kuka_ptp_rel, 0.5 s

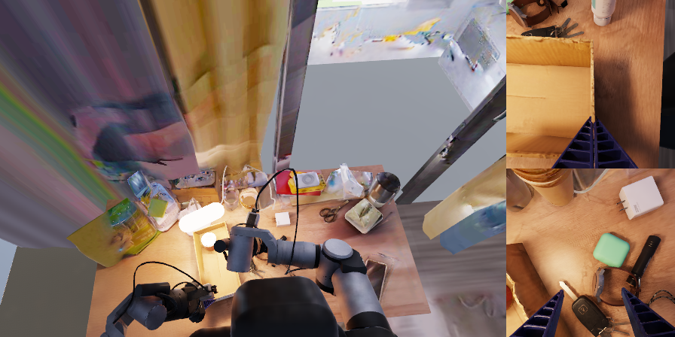R joints -66 -14 64 -86 -33 96 7, 391 6 90, 39 -14 -91, -32 -95 1, 68. L joints 9 62 -23 -125 73 47 143, 209 156 66, 14 -63 -76, -98 -22 0, 3. Camera 52 11 1235, 49 -2 -87, -8 -100 -2

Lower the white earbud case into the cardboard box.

R: PTP_REL {A1 -2.36, A2 -1.23, A3 -0.83, A4 10.14, A5 -6.15, A6 -3.88, A7 6.42}
R: GRIP(62.9)
L: GRIP(0.0)
